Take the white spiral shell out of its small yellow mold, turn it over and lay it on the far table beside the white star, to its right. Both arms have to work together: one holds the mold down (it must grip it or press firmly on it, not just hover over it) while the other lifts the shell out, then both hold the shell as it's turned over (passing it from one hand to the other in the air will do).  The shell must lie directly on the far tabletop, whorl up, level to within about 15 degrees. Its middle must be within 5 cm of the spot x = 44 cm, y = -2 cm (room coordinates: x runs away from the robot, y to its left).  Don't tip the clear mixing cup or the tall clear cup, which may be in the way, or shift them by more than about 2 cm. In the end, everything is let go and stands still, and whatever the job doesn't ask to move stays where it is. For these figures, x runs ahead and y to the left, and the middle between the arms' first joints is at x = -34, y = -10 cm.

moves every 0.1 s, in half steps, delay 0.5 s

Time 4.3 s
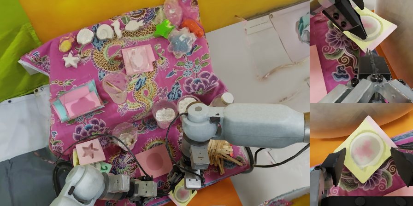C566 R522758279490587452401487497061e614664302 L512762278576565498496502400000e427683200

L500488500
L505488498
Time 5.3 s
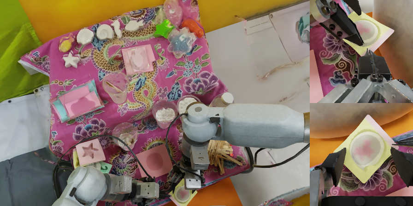C566 R522759279490587452401487497061e614664302 L514761277576565498496502400000e427683199

L495512496
L494512498
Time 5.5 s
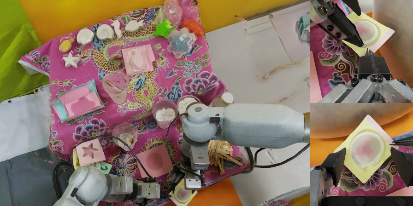C566 R522759279490587452401487497061e614664302 L515761277577564498496502400000e427683199

L494510498
L495512496
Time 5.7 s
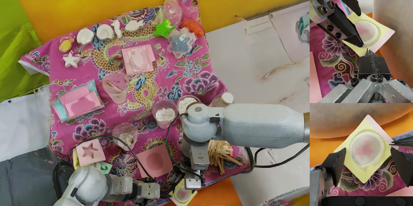C566 R522759279490587452401487497061e614664302 L515761277577564498496503400000e427683199

L493512495
L493510497
L495510496
L495512496
L493512495
L493510495
R500506500 L495510496
R500512500 L495512496
R503516499 L493512495
R503518497 L493510495
R502516496e495490511 L493510495
R504514500e494486513 L493512495
R507508505 L493512495
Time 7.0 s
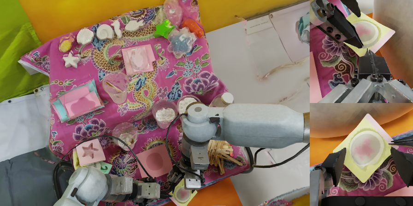C566 R522759279490587452401487497061e614664302 L515761277577564499496503400000e427683199

R507506505 L493510497
R508504506501502498492 L493510497
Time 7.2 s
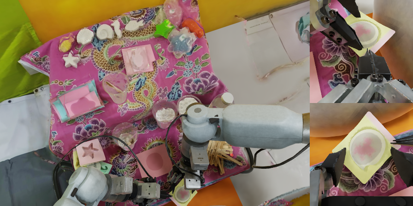C566 R522761279490587452401487497061e614664302 L515761277577564499496503400000e427683199

R508504506501502498492 L493512495
R507504505501502498484 L493512495
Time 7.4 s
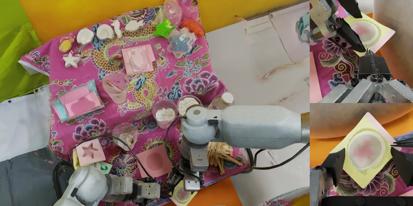C566 R521762278489587452401486497061e613664303 L515761277577564499496503400000e427683199

R505504504501500498484 L493510497
R503502503501500498484 L493510497
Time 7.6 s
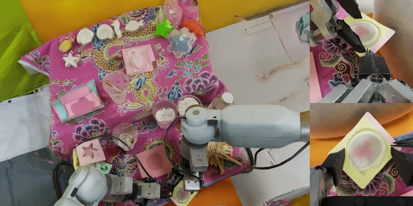C566 R521762278489587452401486497060e613663304 L515761277577564499496503400000e427683199

R503502503500500500492 L493512495
R504502502500500500492 L493512495
